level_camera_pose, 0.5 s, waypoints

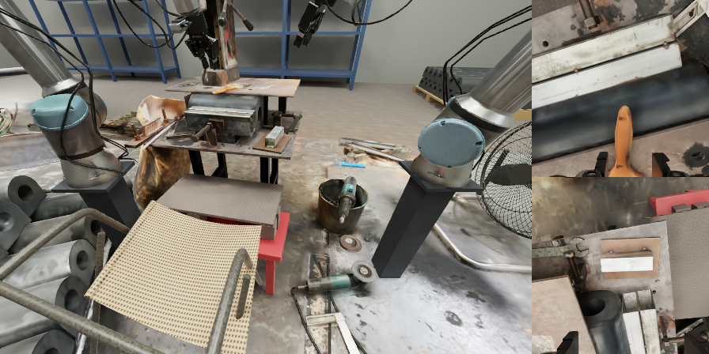R 106 38 771, -39 91 16, -38 0 -92, 87. L -211 106 901, 17 94 30, -86 0 50, 40. Camera 379, 0 57 82, 100 0 0
R527510443461591516462500408087 L447527475517594530414500550040

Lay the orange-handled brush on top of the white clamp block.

R527509443461591516462500408088 L452549481518594530414500552040
